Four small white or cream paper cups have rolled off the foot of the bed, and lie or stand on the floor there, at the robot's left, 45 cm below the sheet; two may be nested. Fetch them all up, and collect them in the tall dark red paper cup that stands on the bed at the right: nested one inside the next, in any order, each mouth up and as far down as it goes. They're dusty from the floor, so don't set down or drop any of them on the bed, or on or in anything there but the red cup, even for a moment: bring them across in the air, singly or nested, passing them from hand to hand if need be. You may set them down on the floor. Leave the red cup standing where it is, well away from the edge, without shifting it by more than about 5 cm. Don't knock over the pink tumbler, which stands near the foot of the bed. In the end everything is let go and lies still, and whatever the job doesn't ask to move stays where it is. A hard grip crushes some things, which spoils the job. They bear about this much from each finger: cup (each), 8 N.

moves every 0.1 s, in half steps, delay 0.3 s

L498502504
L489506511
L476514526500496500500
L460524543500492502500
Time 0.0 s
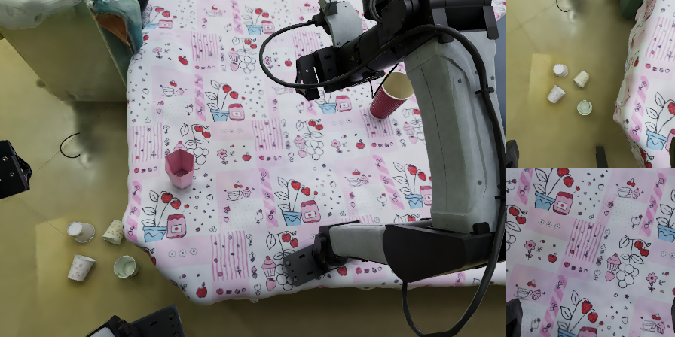C565 R542603339478587543591502541098 L415603289485589544591496541098

L447536555500488502500
L438548563498486500500
L429560570498482500500
L421574577500480500500
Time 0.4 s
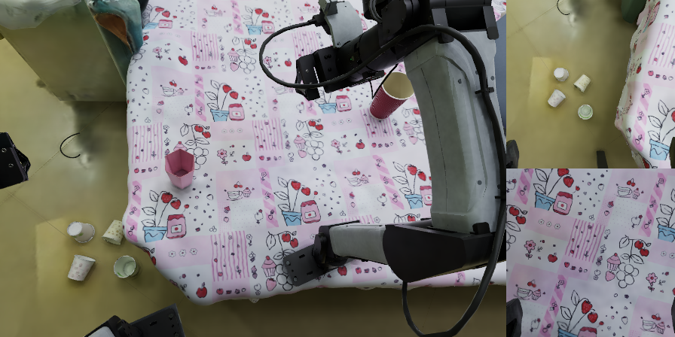C565 R542603339478587543591502541098 L410606295483588544591496542098

L414588581500478500500
L412604580498476500500
L409620578498472500500
L409636574498470502500
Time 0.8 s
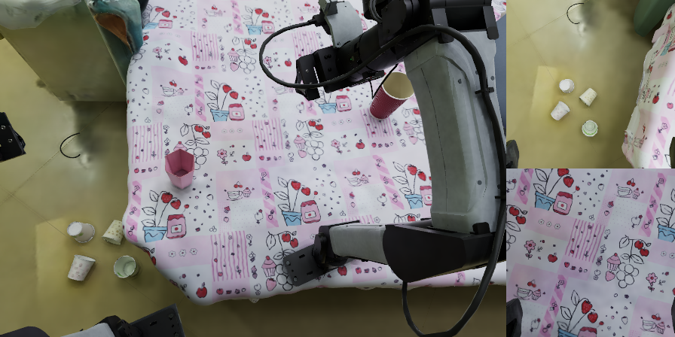C565 R542603339478587543591502541098 L398618309479588543588497548098

L412650566498468502500
L414664558498468500500
L421674547498466500500
L428684536498466500500
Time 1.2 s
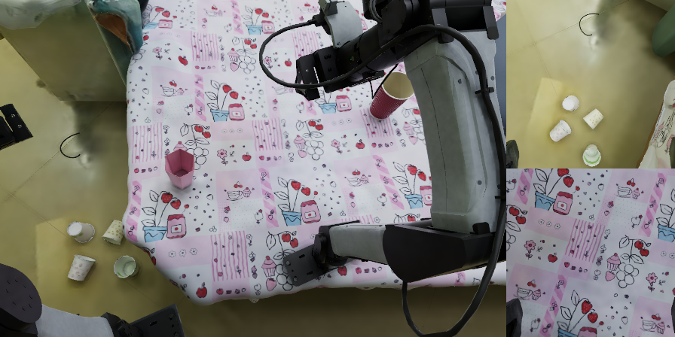C565 R542603339478587543591502541098 L383640325472587541581498558098

L436692522498464502500
L443698507500464502500
L455702492500464502500
L466700477500464502500
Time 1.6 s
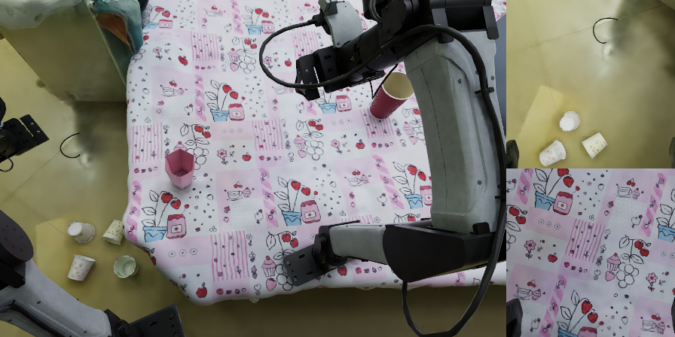C565 R542603339478587543591502541098 L371670334465585538572499569098

L475696462500464502500
L484688450500466502500
L493680439502466502500
L502670430502466502500
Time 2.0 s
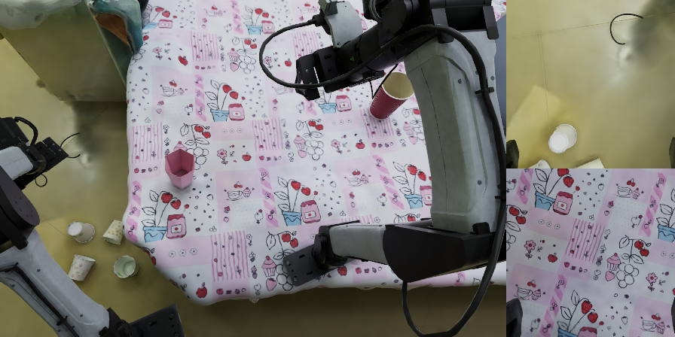C565 R542603339478587543591502541098 L366703335457583534561499579098

L509658423502468502500
L516644417502470504500
L518628415502472504500
L522614416502472504500
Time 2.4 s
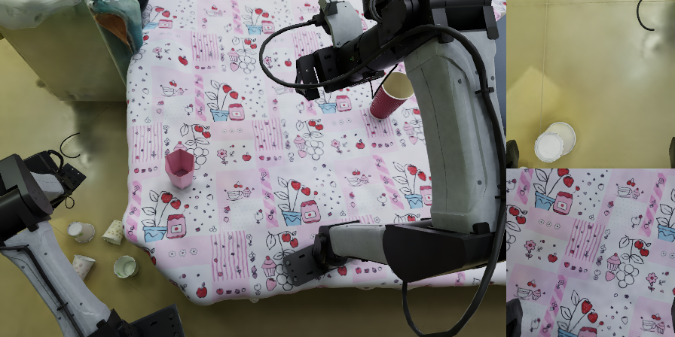C565 R542603339478587543591502541098 L367732326451582530550499587098

L521600420502474504500
L519584423502476504500
L518568431502480504500
L513552441502482502500
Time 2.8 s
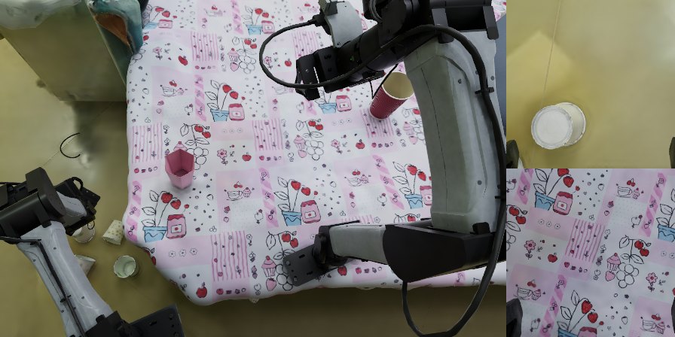C565 R542603339478587543591502541098 L371751315445580526540498592098

L508538453502484502500
L503526466502488502500
L498514478502490502500
L495508484502492502500
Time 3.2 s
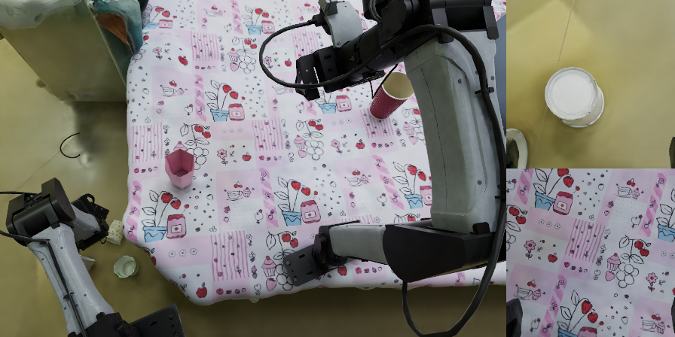C565 R542603339478587543591502541098 L375760306443579523534498594098

L493504485502492502500
L493506485500494502500
L495506486500494502500
L493506485500494502500
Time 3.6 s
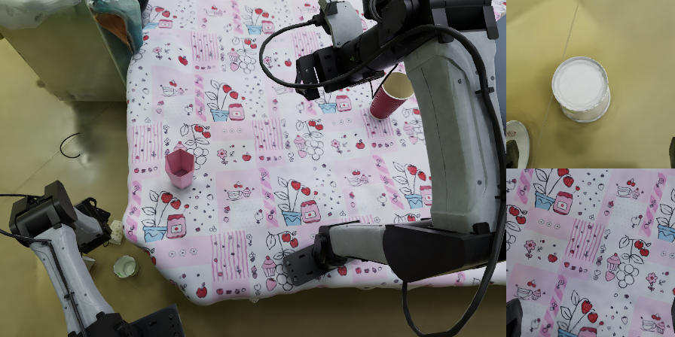C565 R542603339478587543591502541098 L376761305442579523533497595098

L495506488
L497504494
hold
L498498504
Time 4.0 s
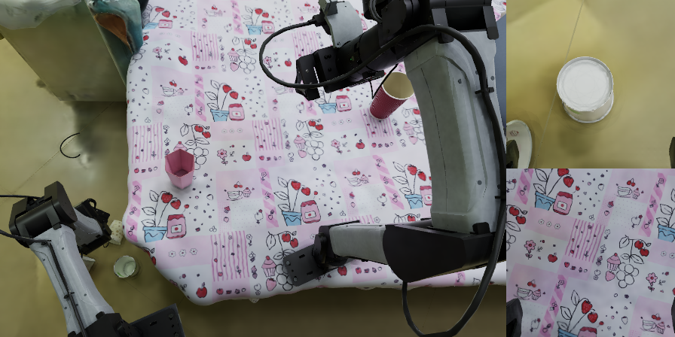C565 R542603339478587543591502541098 L375762303442578521531497595098

L498498504
L498498504
L500498504
L500498504
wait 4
L481518506502500502494
L463538511504500502493
L453552512
L459554504
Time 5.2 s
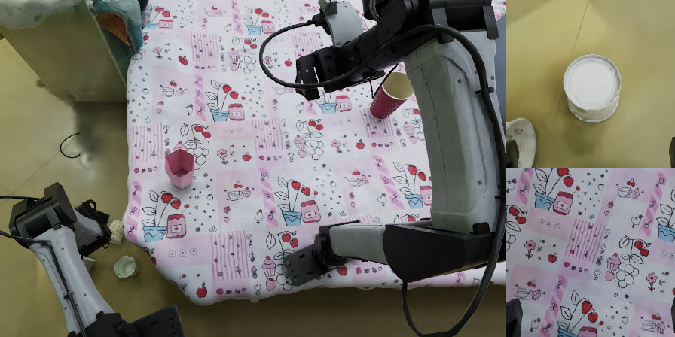C565 R542603339478587543591502541098 L374763304441578521530497595095

L469548507498506498500
L481532510498508498500
L487526511498508496500
L487524511496508496500
